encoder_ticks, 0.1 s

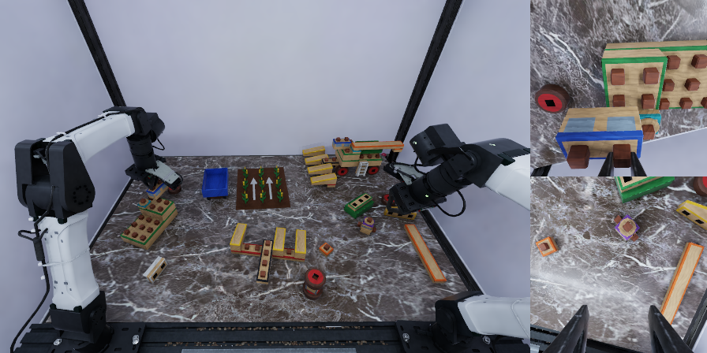R joints 19 64 65 -66 0 0, 241 -329 201, 39 12 -91, 27 -96 0, 43. L joints -9 117 108 -80 -9 104, 397 376 140, 6 15 -99, -93 35 0, 13. Camera -179 3 660, 76 1 -65, 0 -100 -1
2261,2779,2785,1294,2054,2048,43,1946,3376,3281,1141,1941,3234,13

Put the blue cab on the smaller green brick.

2261,2779,2785,1294,2053,2048,44,1944,3373,3275,1147,1943,3227,0
